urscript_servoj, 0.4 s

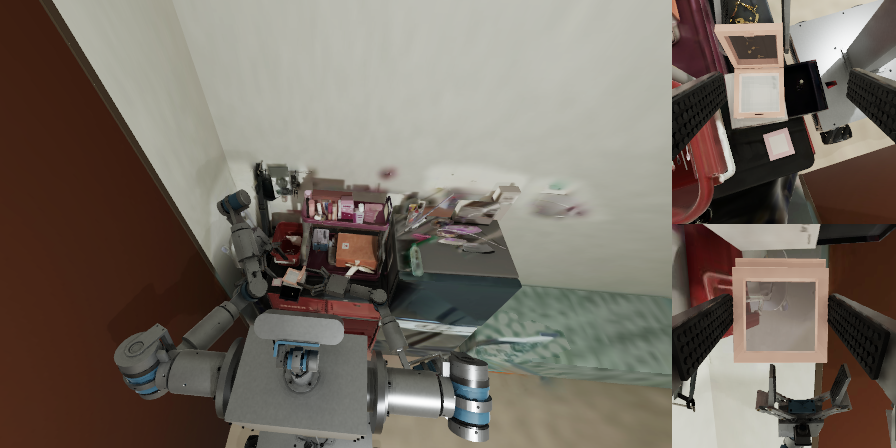R joints 119 -88 -113 -60 92 55 93, 476 108 95, 27 95 -18, -96 27 0, 69. L joints 16 114 43 64 -151 132 117, 462 189 176, -15 -49 -86, -96 28 0, 87. Camera -123 -63 1204, 64 3 -77, 8 -100 3
servoj([2.0845, -1.5441, -1.9781, -1.0456, 1.6099, 0.9638, 1.6222]) # right
rq_move(67) # right
servoj([0.2815, 1.9893, 0.7472, 1.1176, -2.6390, 2.3076, 2.0409]) # left
rq_move(19) # left

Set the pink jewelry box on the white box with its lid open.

servoj([2.1089, -1.5428, -1.9924, -0.9856, 1.6323, 0.9569, 1.5869]) # right
rq_move(96) # right
servoj([0.2775, 1.9974, 0.7482, 1.1094, -2.6418, 2.2968, 2.0337]) # left
rq_move(13) # left
